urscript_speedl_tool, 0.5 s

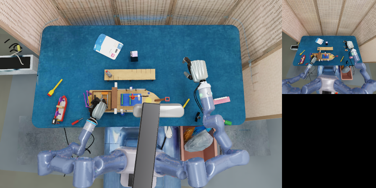R 229 1092 321, -63 74 23, -18 -43 89, 44, tips -35 78 133, -33 143 133, -28 83 92, -42 84 79, -72 98 93. L -283 1344 170, -44 75 50, 72 -4 69, 37, tips 17 78 125, 15 137 127, 15 85 84, 29 85 71, 58 99 87. Camera 1422, 0 99 17, 100 0 0

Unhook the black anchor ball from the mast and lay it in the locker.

speedl(in_tool([0.000, 0.000, 0.000, 0.00, 0.00, 0.00]), a=5) # right
rq_move(114) # right
set_thumb([0.000, 0.000, 0.000]) # right
set_index([0.000, 0.000, 0.000]) # right
set_middle([0.000, 0.000, 0.000]) # right
set_ring([0.000, 0.000, 0.000]) # right
set_little([0.000, 0.000, 0.000]) # right
speedl(in_tool([0.003, 0.001, -0.049, -0.01, 0.01, 0.00]), a=5) # left
rq_move(131) # left
set_thumb([0.000, 0.000, 0.000]) # left
set_index([0.000, 0.002, 0.000]) # left
set_middle([0.000, 0.000, 0.000]) # left
set_ring([0.000, 0.000, 0.000]) # left
set_little([0.000, 0.000, 0.000]) # left
